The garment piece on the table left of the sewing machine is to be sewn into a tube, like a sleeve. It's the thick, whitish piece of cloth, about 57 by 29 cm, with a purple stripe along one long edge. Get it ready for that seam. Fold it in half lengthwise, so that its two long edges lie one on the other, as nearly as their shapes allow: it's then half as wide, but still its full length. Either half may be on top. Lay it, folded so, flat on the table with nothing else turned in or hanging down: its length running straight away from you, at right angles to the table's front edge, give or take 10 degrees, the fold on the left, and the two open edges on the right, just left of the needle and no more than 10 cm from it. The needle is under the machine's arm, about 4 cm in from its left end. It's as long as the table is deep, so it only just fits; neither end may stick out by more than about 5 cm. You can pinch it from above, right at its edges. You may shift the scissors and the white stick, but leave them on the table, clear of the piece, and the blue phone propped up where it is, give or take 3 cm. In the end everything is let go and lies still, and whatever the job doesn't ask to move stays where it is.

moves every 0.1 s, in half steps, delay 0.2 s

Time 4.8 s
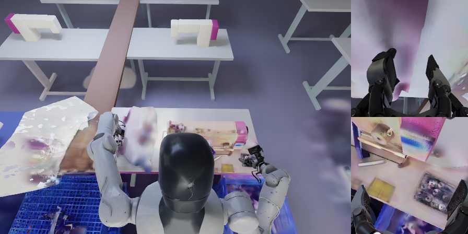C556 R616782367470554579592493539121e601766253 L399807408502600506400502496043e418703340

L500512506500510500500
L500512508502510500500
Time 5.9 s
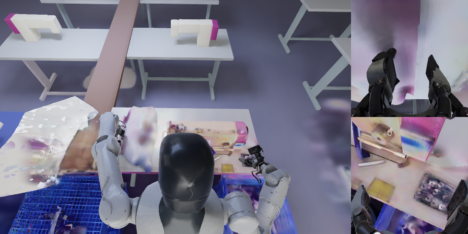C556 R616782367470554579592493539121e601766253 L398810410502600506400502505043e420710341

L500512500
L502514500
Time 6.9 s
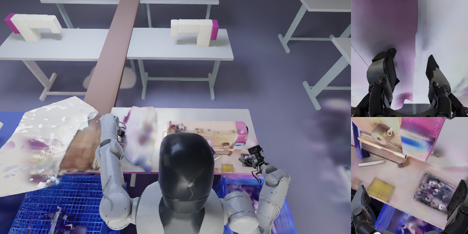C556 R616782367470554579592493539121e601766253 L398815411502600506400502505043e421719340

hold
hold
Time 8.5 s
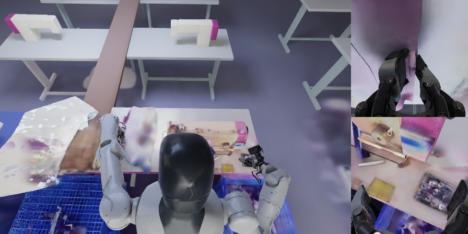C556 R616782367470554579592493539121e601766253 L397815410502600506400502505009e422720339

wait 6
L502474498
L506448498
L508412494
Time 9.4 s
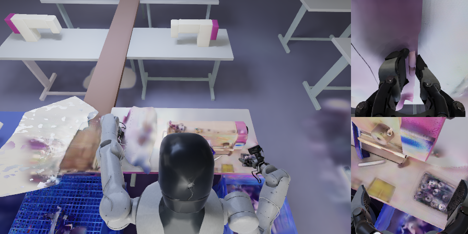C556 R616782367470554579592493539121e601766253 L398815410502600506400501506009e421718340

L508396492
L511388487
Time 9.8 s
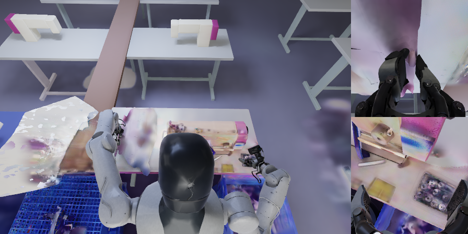C556 R616782367470554579592493539121e601766253 L400802408502600505400501506009e418699340

L517418487e480432469
L535444492e489454477
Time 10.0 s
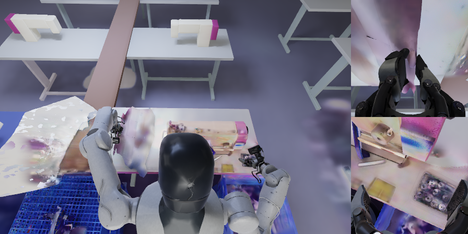C556 R616782367470554579592493539121e601766253 L402790406502600505400501506009e415686337

L556464501
L574482502
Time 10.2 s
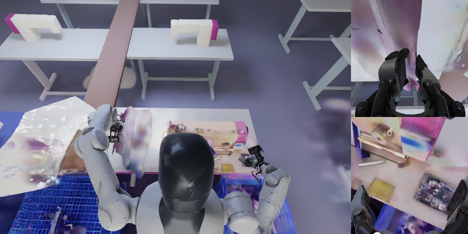C556 R616782367470554579592493539121e601766253 L403783405501600505400501506009e414680335

L578492502
L574498502
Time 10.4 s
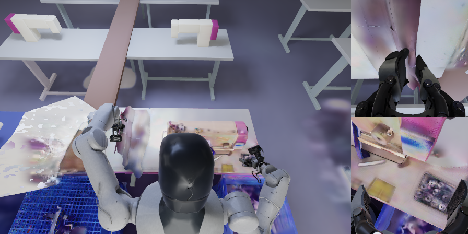C556 R616782367470554579592493539121e601766253 L409780404501600505400501505009e415677334

L574502502
L576504502
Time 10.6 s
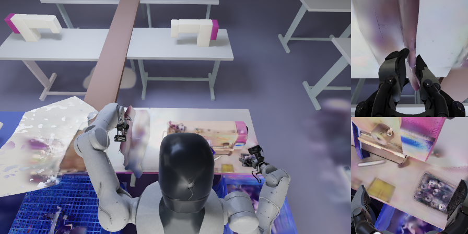C556 R616782367470554579592493539121e601766253 L416780404501600505400501505009e417675334

L578506502500502502492
L568524502502502508492
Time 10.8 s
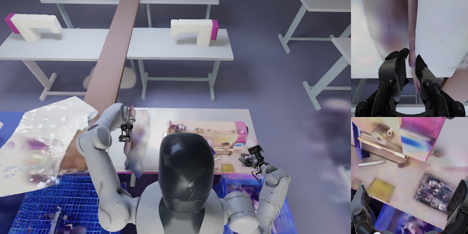C556 R616782367470554579592493539121e601766253 L423780404501600506400501505009e420675335

L562542501501502512492
L558552497499500514492
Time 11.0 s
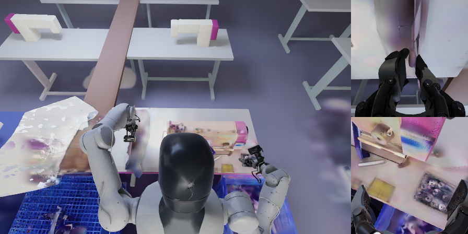C556 R616782367470554579592493539121e601766253 L430781405499600506400499505009e423675337

L554556497499500520492
L550556499499500524492
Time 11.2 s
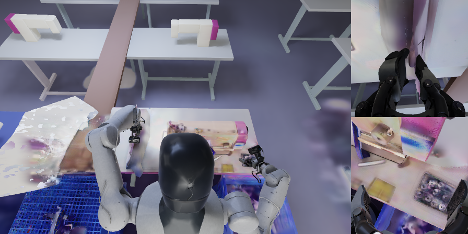C556 R616782367470554579592493539121e601766253 L435786405494600507400494506009e428676339

L546554499499502524492
L528536498499502514492e531536514
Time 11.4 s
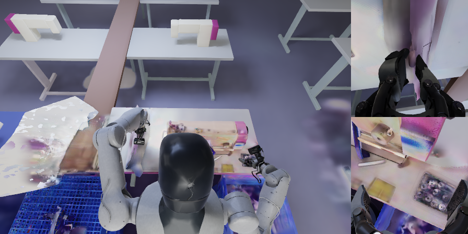C556 R616782367470554579592493539121e601766253 L440791405486599506401486505009e435680342

L522528499499500510492e522532509
L518528501499498510492
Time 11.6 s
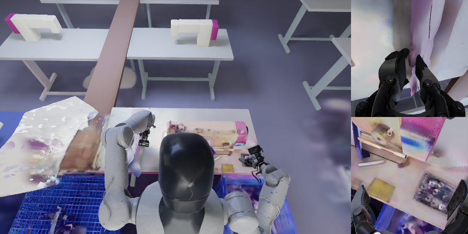C556 R616782367470554579592493539121e601766253 L444796404478597506403478506009e440684344

L520530499499500510492
L516526499500500508492
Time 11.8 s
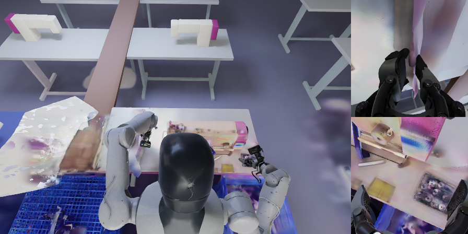C556 R616782367470554579592493539121e601766253 L445798405475597506403474506009e442687345

L510520501500500508492
L508516500500500506492
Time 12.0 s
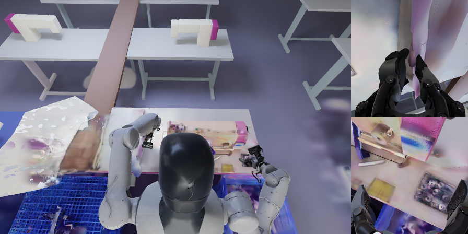C556 R616782367470554579592493539121e601766253 L447801405472596506404472506009e445689345

L508512500500500504492
L506510500500498504492
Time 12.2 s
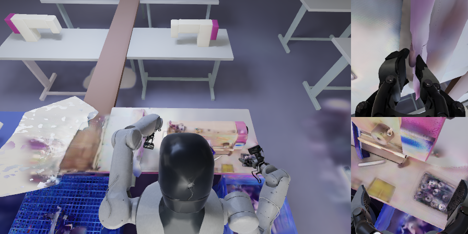C556 R616782367470554579592493539121e601766253 L448803405469595506405469506009e448692346

L508510500500498504492
L508512500500500504492
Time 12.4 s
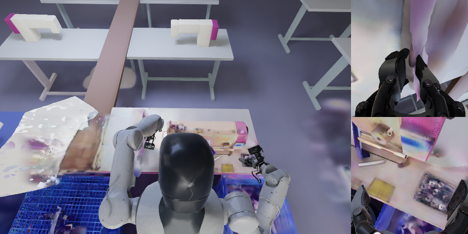C556 R616782367470554579592493539121e601766253 L449804405468594506406467506009e449694346

L506510500
L504506498
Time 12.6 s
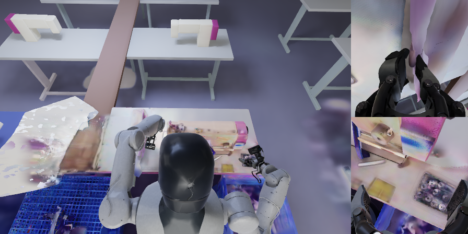C556 R616782367470554579592493539121e601766253 L449805405466594506406466506009e450695346

hold
hold
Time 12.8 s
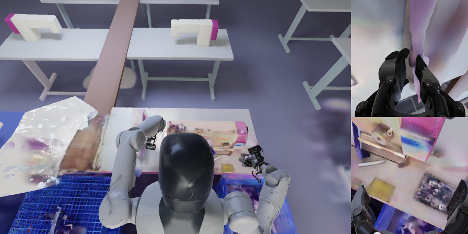C556 R616782367470554579592493539121e601766253 L450806405465594506407465506009e451696346

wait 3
L502502500500500500524
L502502500500500500524
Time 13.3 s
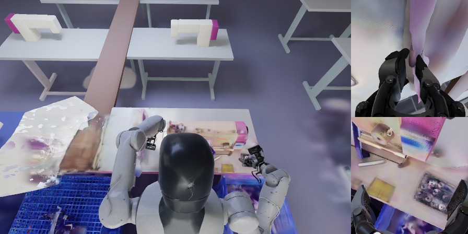C556 R616782367470554579592493539121e601766253 L450806405465594506407465506009e451696346

L502500500500500500519
L500498502
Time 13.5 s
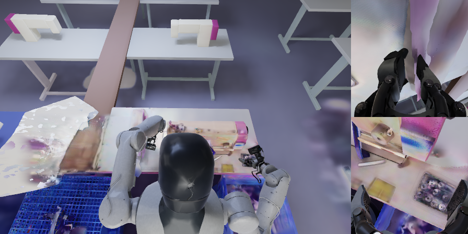C556 R616782367470554579592493539121e601766253 L450806404465594506407465506020e451696346

hold
hold
